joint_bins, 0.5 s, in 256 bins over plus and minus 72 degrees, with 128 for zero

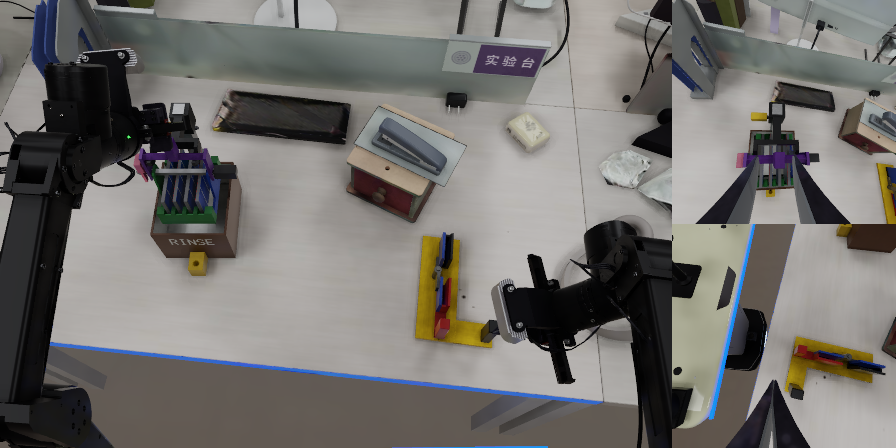R joints -9 80 69 -88 -38 -107, 215 -231 173, -4 63 -78, 100 6 0, 0. L joints -4 102 119 -59 2 -10, 474 257 319, 71 -10 -69, 0 -99 14, 32. Camera 1 0 953, 44 0 -90, -1 -100 -1

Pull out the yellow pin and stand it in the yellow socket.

128 128 128 128 128 128 0 140 133 116 156 155 105 92
